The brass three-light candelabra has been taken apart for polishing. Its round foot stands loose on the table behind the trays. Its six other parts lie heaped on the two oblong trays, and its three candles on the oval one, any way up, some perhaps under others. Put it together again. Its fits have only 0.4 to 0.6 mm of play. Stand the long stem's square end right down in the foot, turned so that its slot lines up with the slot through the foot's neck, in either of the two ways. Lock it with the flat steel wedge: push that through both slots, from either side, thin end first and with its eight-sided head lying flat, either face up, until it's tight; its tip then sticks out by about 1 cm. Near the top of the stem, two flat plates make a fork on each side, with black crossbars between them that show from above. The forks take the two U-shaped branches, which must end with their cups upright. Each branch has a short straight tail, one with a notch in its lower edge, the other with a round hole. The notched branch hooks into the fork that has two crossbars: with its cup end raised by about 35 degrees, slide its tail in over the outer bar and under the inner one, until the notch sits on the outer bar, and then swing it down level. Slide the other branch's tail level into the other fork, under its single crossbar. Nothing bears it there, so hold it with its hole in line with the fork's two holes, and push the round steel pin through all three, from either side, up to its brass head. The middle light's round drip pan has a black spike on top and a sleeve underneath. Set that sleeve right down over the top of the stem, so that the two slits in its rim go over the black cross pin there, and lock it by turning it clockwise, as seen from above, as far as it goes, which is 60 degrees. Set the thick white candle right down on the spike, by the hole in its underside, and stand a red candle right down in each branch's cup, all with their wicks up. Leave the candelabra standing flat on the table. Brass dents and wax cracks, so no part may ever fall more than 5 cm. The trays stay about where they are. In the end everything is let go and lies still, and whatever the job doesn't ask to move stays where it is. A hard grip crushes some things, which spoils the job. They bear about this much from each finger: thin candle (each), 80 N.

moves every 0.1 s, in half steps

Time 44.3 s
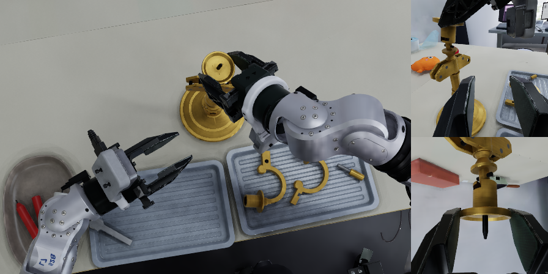C577 R505656310445555563421492439044e571641269 L495665285584500554554499416033e447661215

R495506503493500486490
R496508501488500481490
R498508500482500476490
R500510500479500473490
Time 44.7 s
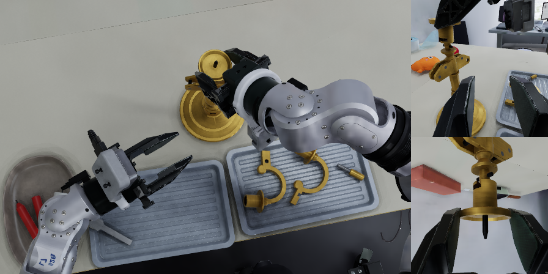C577 R504655310452564560421498439044e567637271 L495665285584500554554499416033e447661215

R502510500484500480490
R504512499490500488490
R507514497495500495490
R503510496
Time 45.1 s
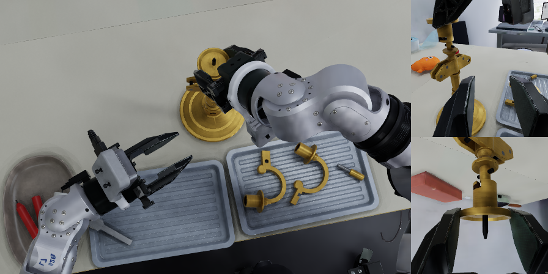C577 R504656311455569557421499439044e564634271 L495665285584500554554499416033e447661215

R503510496
R503510496
R503510496
R503508496
R502508498
R502508498
R503496496498504498490
R503486496497506495490
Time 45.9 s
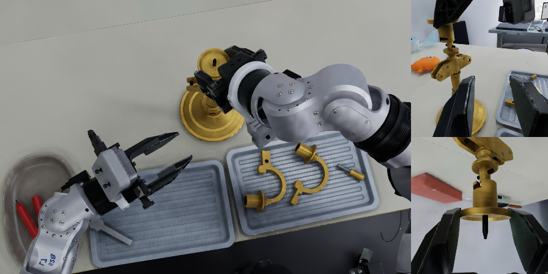C577 R505656310457570556420500439044e563634271 L495665285584500554554499416033e447661215

R503486496498506498490
R500486500
R498486502
R497486504
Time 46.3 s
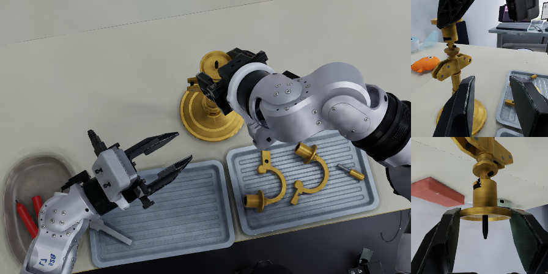C577 R505656310459572556419501441044e563633271 L495665285584500554554499416033e447661215

R497488504
R497488504
R498488502
R498492502
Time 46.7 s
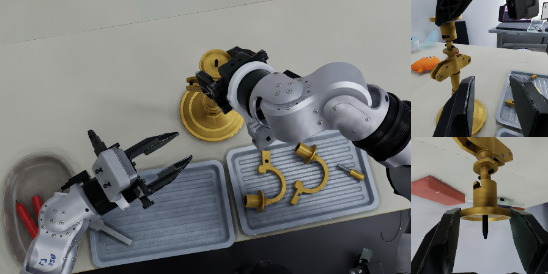C577 R505655310459571557419500441044e563633271 L495665285584500554554499416033e447661215

R498494502
hold
hold
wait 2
R500502498503500505490
